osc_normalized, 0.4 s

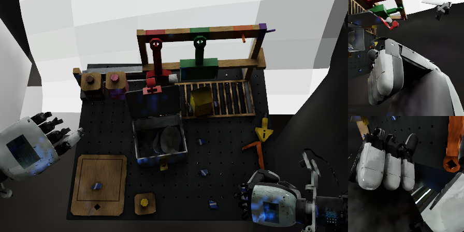R 333 -211 49, 8 2 -100, 1 -100 -2, 63, tips 48 124 77, 53 37 82, 28 80 14, 41 79 -2, 54 79 -14. L 396 211 221, 10 -49 -87, 38 -79 49, 61, tips 37 -118 76, 38 -31 80, 23 -73 15, 37 -72 0, 53 -72 -12. Camera 147 -12 851, 43 0 -90, -4 -100 -2

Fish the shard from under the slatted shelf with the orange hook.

[-0.067, -0.039, -0.017, -0.007, 0.059, -0.016, -0.42, 0.000, 0.000, 0.000, 0.000, 0.000, 0.000, 0.000, 0.000, 0.000, 0.000, 0.000, 0.000, 0.000, 0.000, 0.000, 0.000, 0.000, 0.000, 0.000, 0.000, 0.000, -0.35, 0.000, 0.000, 0.000, 0.000, 0.000, 0.000, 0.000, 0.000, 0.000, 0.000, 0.000, 0.000, 0.000, 0.000, 0.000]
